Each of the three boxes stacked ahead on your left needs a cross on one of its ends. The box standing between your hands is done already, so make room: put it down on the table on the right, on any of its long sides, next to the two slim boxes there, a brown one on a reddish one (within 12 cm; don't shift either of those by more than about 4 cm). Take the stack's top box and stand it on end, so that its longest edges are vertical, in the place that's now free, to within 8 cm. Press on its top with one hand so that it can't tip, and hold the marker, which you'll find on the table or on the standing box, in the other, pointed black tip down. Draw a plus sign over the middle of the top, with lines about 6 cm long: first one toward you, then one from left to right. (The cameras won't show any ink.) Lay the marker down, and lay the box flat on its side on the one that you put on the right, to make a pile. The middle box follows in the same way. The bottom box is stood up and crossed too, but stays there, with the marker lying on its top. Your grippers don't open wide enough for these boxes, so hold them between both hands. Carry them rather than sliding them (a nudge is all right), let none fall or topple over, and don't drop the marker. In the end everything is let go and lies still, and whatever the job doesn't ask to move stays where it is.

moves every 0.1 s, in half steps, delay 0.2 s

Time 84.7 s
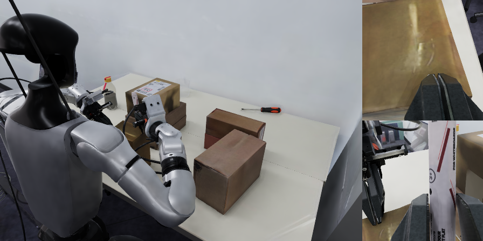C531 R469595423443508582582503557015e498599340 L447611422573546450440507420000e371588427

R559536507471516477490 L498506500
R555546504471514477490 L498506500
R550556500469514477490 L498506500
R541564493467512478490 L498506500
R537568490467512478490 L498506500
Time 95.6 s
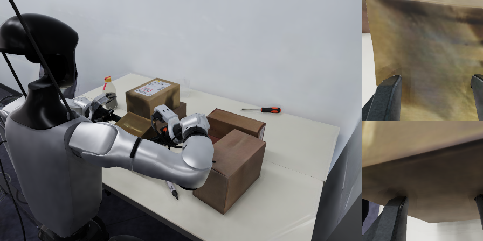C531 R480612410427558536551511585039e506583349 L459609423586519453450516415043e378602426

R549432490542496477500 L567452472531508470500
R550430494542496477500 L568452478531506472500
R550432498541496475500 L566452482531506472500
R548432500543496475500 L565454484531506474500
R547432503541496473500 L565454488531506474500
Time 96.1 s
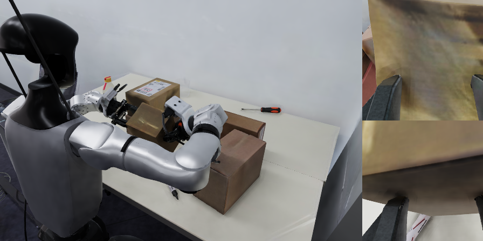C531 R493602407439561550552484584039e504576341 L472599420587513453452543424043e389604430

R547434505541496469500 L565456488533504476500
R547438505540496467500 L565458490533504476500
R545444505538498467500 L565462488536504478500
R547450503537500468500 L565466486536502478500
R544454501537500468500 L565470484536500480500
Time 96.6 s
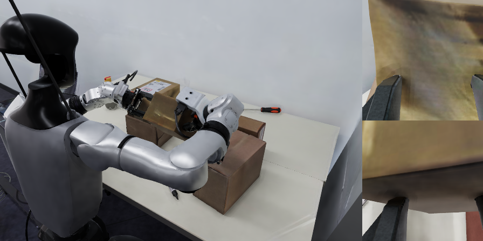C531 R506592407454559566548454574039e503573337 L485589420588510454460568439043e402602434

R546462495537502468500 L568474478536500480500
R547468492534504466500 L569478472538500479500
R549478484534506466500 L570486462538500479500
R548484480532506464500 L571492453538500479500
R549498472530508466500 L574502441536502480500
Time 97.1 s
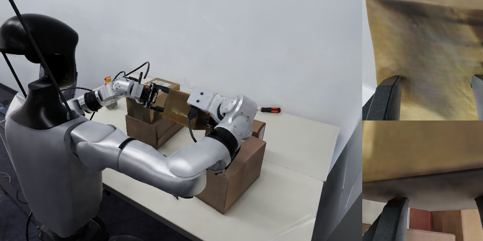C531 R520586406472551581541430558039e502576335 L499585419591511460471586458043e415599434

R548504466528510465500 L573506433534502480500
R527504475521504473500 L551504440524506485500
R523508473517504474500 L546506432522508483500
R527516469517506476500 L550512426522508481500
R526522467516506478500 L549516422522508483500
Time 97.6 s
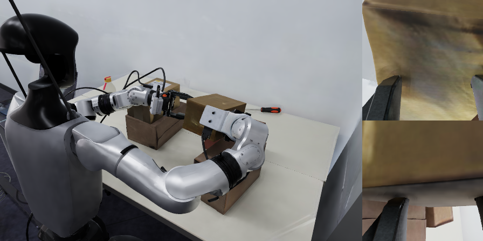C531 R531589399491541591533415541039e500583333 L512589414594510468481595475043e425597430

R519524474514506478500 L539516421520510484500
R510524479510504479500 L529516424516512486500
R504526483510504481500 L526516427515514486500
R500520486508500481500 L520510427513514486500
R495514493504496485500 L514502432511516489500
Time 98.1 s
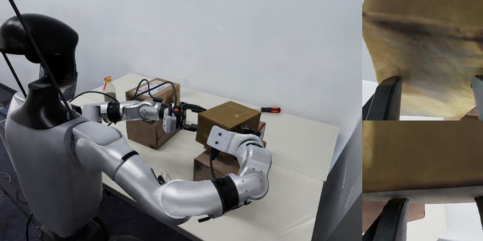C531 R539596391507532595528408529039e498590332 L522596408596507473489598487043e431598425

R490512499503494490500 L507500437507516491500
R484514504501492492500 L501500441503518494500
R481514506501490494500 L499500444503518494500
R481514506499490494500 L498500444501518494500
R481514508499490494500 L497502442501518494500
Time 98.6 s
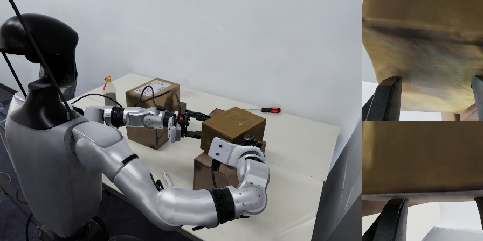C531 R541600390510530595525407526039e497593332 L523600407596506474491599490043e433598423

R481516508499490494500 L497502442502518496500
R483510508499488494500 L499496442502518496500
R481508506498488496500 L499494442502518496500
R481506506498490496500 L497492442502518496500
R479504507497490494500 L497490442502518496500
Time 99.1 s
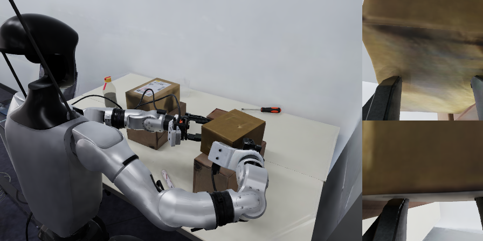C531 R541602390510529595525407525039e497594333 L523602407596505474492599490043e433599422

R479502507497490494500 L497490442502518496500
R481502506497488494500 L497490442500518496500
R481502506498488496500 L497490442500518496500
R481504506498488496500 L497490442500518496500
R479502507498490496500 L497488442502518498500
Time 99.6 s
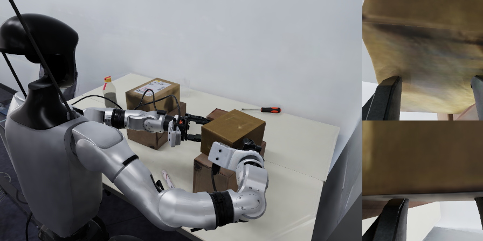C531 R541602390510529595525406525039e497594333 L523602407596505474492599490043e433599422

R479502507498490496500 L497488442502518498500
R481502506497490494500 L497488442502518498500
R481502506497488494500 L497488442502518496500
R481502506497488494500 L497488442502518496500
R481502506498490496500 L497488442502518496500
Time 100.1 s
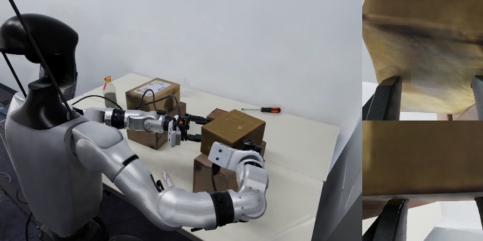C531 R541602390511529595525407526040e497594333 L523602407596505474492599490043e433599422

R481502506498490496500 L497488442502518496500
R481502506498490496500 L497488442500518496500
R479502507498490496500 L498488444502518496500
R481502506498490496500 L498488444502518496500
R492502501498496498500 L495492472502508498500
